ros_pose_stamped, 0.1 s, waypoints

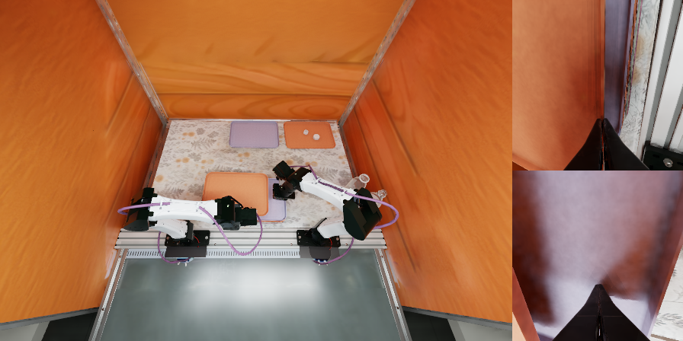R 178 -113 72, 3 28 -96, 0 -96 -28, 0. L 78 88 113, 36 0 -93, -93 2 -36, 2. Camera -176 4 944, 50 -2 -86, 0 -100 2
right_pose: {position: {x: 0.1784, y: -0.1135, z: 0.0717}, orientation: {x: -0.990, y: 0.004, z: -0.012, w: 0.140}}
right_gripper: {position: 0.0000}
left_pose: {position: {x: 0.0777, y: 0.0879, z: 0.1131}, orientation: {x: -0.688, y: 0.702, z: -0.130, w: 0.131}}
left_gripper: {position: 0.0021}

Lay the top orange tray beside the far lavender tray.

right_pose: {position: {x: 0.1765, y: -0.1116, z: 0.0642}, orientation: {x: -0.990, y: -0.004, z: -0.021, w: 0.139}}
left_pose: {position: {x: 0.0826, y: 0.0890, z: 0.1206}, orientation: {x: -0.684, y: 0.701, z: -0.144, w: 0.141}}
left_gripper: {position: 0.0000}
